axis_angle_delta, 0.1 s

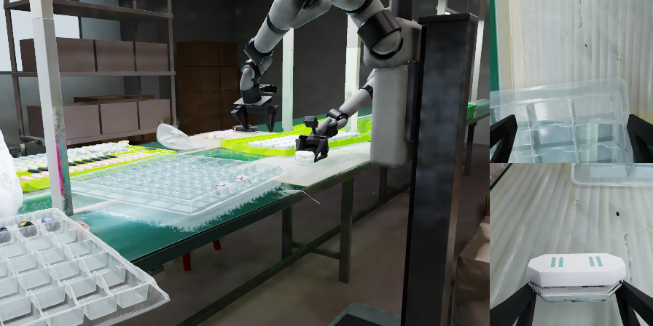R 273 21 21, -15 87 -47, 98 18 1, 63. L 331 215 143, 1 -34 -94, -100 -1 -1, 89. Camera -451 1287 304, 60 -77 -20, -79 -61 -1

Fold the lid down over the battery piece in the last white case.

right position: 0.0 0.1 -0.2; gripper: 8.2
left position: -0.1 -0.1 -0.1; rotation: -0.58 0.26 -0.77 0.7; gripper: 9.0
